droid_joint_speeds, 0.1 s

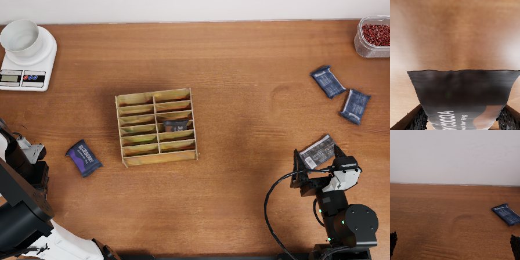R joints 1 1 2 -5 -6 3, 241 -227 188, 99 12 -7, 12 -99 -6, 87. L joints 40 108 71 -65 -13 34, 191 461 50, -31 4 -95, 7 -100 -7, 50. Camera 15 35 901, 37 1 -93, -1 -100 -2

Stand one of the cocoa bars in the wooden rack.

[0.00, 0.00, 0.00, 0.00, 0.00, 0.00, 0.00, 0.00, 0.01, 0.02, -0.04, 0.01, 0.00, 0.54]
